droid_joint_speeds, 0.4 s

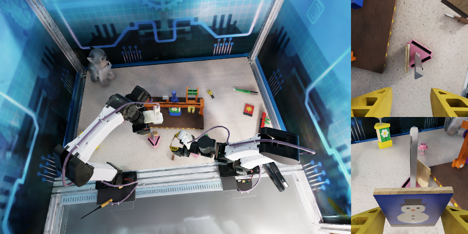R joints 69 72 10 47 6 1, 133 6 119, 42 86 -27, 90 -44 2, 51. L joints -37 78 75 -75 9 45, 195 126 191, 7 -23 -97, -99 -11 -4, 34. Camera -185 9 982, 46 -2 -89, -9 -100 -2

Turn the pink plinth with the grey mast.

[0.00, 0.00, 0.00, 0.00, 0.00, 0.00, 0.89, -0.01, 0.01, 0.00, 0.00, -0.01, -0.02, 0.64]
